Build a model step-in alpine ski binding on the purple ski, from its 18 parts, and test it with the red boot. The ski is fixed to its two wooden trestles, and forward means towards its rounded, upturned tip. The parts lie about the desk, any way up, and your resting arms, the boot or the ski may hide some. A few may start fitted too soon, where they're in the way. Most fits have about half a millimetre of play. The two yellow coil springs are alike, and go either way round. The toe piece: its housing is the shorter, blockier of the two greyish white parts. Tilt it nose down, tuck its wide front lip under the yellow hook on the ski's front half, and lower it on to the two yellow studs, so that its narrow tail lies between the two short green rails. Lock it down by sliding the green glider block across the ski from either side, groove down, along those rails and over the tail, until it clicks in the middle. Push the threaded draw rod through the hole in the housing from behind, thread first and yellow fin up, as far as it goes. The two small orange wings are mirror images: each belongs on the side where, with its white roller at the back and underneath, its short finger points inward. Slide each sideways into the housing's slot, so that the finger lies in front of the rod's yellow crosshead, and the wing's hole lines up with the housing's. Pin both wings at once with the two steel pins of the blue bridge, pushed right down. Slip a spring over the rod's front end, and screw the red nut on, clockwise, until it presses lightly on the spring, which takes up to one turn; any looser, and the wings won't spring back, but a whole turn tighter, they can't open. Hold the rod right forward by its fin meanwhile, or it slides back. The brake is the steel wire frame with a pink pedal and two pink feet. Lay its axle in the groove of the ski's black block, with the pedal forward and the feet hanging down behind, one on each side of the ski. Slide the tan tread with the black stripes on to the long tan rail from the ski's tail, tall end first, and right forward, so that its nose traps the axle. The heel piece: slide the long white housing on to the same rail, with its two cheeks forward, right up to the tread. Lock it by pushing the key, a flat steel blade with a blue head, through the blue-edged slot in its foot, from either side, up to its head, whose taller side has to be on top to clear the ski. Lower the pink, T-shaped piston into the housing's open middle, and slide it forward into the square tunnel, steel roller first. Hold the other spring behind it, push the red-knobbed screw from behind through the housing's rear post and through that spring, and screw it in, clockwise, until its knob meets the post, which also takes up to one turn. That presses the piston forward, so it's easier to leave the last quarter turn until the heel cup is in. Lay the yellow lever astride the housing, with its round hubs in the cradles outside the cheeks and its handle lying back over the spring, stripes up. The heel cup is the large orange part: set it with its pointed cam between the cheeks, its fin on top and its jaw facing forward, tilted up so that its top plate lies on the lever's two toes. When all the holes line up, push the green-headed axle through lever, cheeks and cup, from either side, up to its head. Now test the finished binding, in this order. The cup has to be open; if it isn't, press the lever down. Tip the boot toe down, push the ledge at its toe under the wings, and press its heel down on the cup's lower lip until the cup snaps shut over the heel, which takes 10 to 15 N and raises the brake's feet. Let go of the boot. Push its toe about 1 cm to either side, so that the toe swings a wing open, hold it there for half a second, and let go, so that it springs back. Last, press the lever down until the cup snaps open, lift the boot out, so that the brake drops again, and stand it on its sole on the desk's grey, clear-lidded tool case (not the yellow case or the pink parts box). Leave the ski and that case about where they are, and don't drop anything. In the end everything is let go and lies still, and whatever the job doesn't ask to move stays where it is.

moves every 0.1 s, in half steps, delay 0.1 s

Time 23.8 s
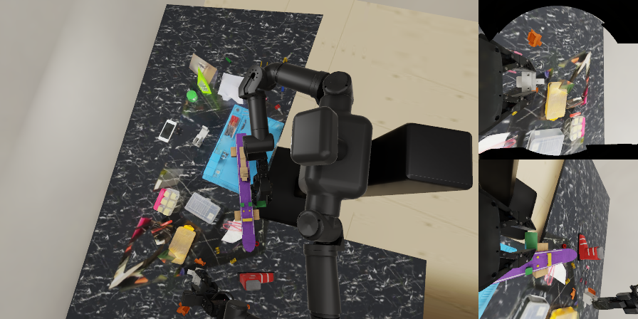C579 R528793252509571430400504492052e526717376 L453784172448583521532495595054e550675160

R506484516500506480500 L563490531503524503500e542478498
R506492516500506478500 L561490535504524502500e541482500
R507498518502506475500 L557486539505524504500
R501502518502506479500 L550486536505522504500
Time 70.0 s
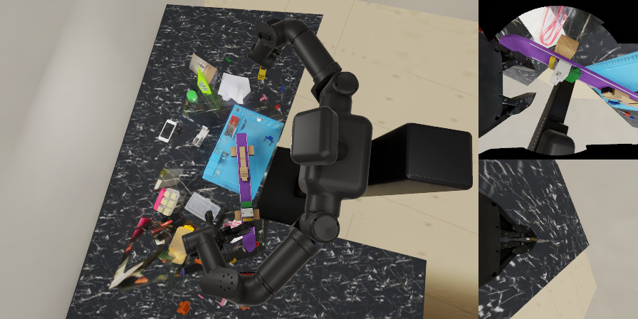C579 R562805474548570552574499433008e544688408 L516781225586546523531418548062e501687188

R481452448499516502500 L472442464480496507500
R477478436499520502500 L478454469483498504500
R477492427500520500500 L480458470483498504500
R481496453500512500500 L488472482490498502500
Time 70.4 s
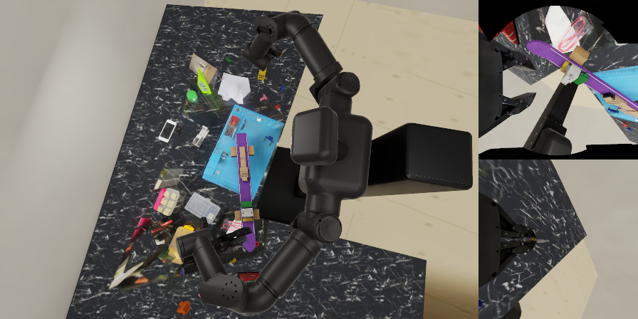C579 R558798462555570545564500423008e542682407 L511771217584551518532427560062e502680187

R485498453500514500500 L487472484490498502500
R489492439500520500500 L488464473486498503500e495454513
R476494429499520502500 L480458470483498504500e492442518
R484496456500512500500 L483472478488500503500
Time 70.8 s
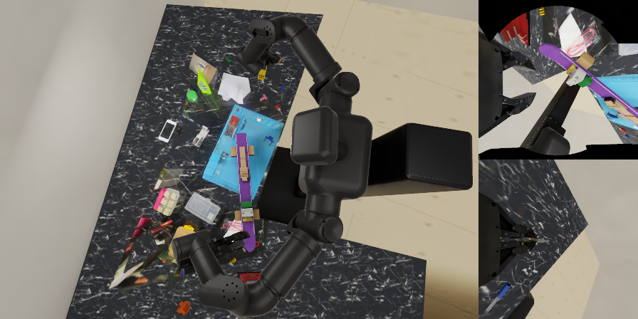C579 R556797450560571537553500415008e538683405 L508764213583554514532433567062e501673188

R484496456500512500500e477502482 L494490493
R487492438500520500500
R478492434502520501500 Le492484514
R486496457502512501500 Le491480516
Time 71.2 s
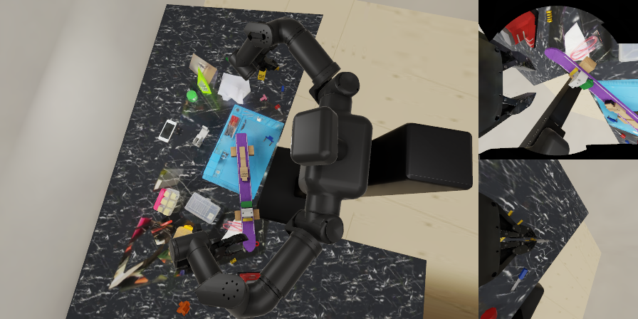C579 R553796438564571530542500409008e534683402 L508763213583555514532434568062e501669189

R486496455500512500500 L498498495
R486492440501520498500
R478494430500520500500e468502469
R486496457500512500500e472496473
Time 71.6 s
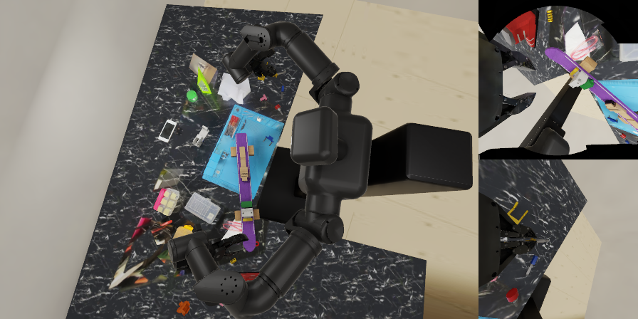C579 R551796425568571520530499404008e531684399 L507762212582555513533435568062e500667191

R484492465502512501500 Le495488513
R485492444502520501500 Le493486517
R480492430500520500500 L497500497
R486496455500512500500e475496472
